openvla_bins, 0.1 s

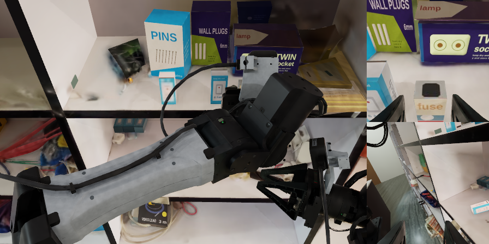R 151 106 555, -93 -25 27, 35 -41 84, 35. L 117 -59 580, 3 -52 86, 100 -1 -4, 42. Camera 728, -3 -70 -71

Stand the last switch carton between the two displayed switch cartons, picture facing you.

122 134 147 123 132 119 92 127 130 122 127 128 129 110
